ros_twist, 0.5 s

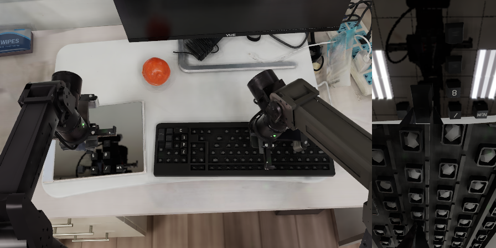R 317 -91 25, 0 24 -97, -100 2 0, 0. L 304 308 57, -5 1 -100, 4 -100 -1, 16. Camera 5 7 867, 40 7 -91, 0 -100 -8

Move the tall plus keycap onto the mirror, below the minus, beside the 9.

right_twist: {linear: {x: 0.000, y: -0.001, z: 0.000}, angular: {x: 0.00, y: 0.00, z: 0.00}}
right_gripper: {position: 0.000}
left_twist: {linear: {x: 0.000, y: 0.053, z: -0.050}, angular: {x: 0.00, y: -0.03, z: 0.03}}
left_gripper: {position: 0.000}
